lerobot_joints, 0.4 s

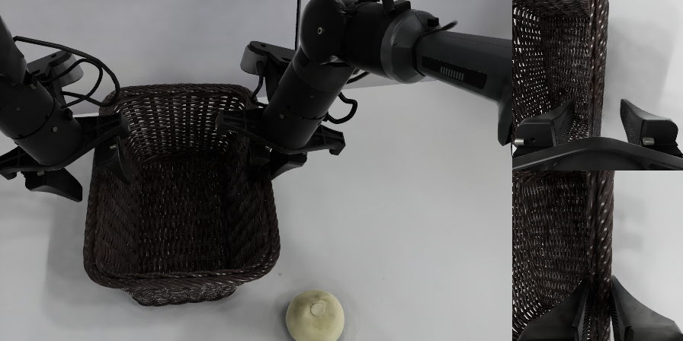R joints 21 130 -103 18 56 16, 449 -75 90, 10 34 -93, -6 -93 -35, 14. L joints -16 128 -105 -20 62 -5, 458 108 101, 7 -33 -94, 4 94 -33, 56. Camera 5 11 613, 64 -12 -76, -18 -98 0
{"right_j1.pos": 21.0, "right_j2.pos": 129.6, "right_j3.pos": -103.1, "right_j4.pos": 18.3, "right_j5.pos": 55.9, "right_j6.pos": 15.9, "right_grip.pos": 14, "left_j1.pos": -16.3, "left_j2.pos": 127.9, "left_j3.pos": -105.0, "left_j4.pos": -19.7, "left_j5.pos": 62.2, "left_j6.pos": -4.5, "left_grip.pos": 56}

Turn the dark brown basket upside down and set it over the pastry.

{"right_j1.pos": 21.3, "right_j2.pos": 129.8, "right_j3.pos": -103.1, "right_j4.pos": 17.8, "right_j5.pos": 55.6, "right_j6.pos": 15.5, "right_grip.pos": 0, "left_j1.pos": -16.6, "left_j2.pos": 129.2, "left_j3.pos": -105.8, "left_j4.pos": -20.4, "left_j5.pos": 61.9, "left_j6.pos": -4.2, "left_grip.pos": 0}
